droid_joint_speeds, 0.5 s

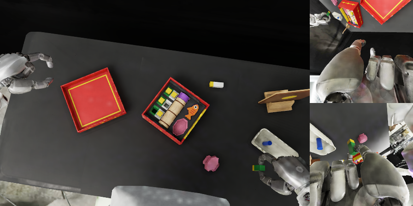R joints 112 -94 -57 114 -102 -13 8, 279 -298 129, -5 36 -93, -100 -2 5, 14, tips -45 -83 192, -44 -107 194, -26 -77 96, -8 -80 90, 10 -87 79. L joints 10 -100 65 95 -60 -3 21, 433 391 270, 19 -62 -76, 96 29 0, 30, tips -48 76 194, -46 114 194, -25 79 99, -6 81 93, 14 87 84. Camera 257 46 1030, 19 3 -98, 18 -98 0

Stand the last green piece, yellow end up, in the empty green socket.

[-0.88, 0.65, 0.96, -0.21, 0.89, -0.17, 0.33, 1.00, 0.000, 0.000, 0.000, 0.000, 0.000, 0.000, 0.000, 0.000, 0.000, 0.000, 0.000, 0.000, 0.000, 0.000, 0.000, 0.00, 0.00, 0.00, 0.00, 0.00, 0.00, 0.00, 0.67, 0.000, 0.000, 0.000, 0.000, 0.000, 0.000, 0.000, 0.000, 0.000, 0.000, 0.000, 0.000, 0.000, 0.000, 0.000]
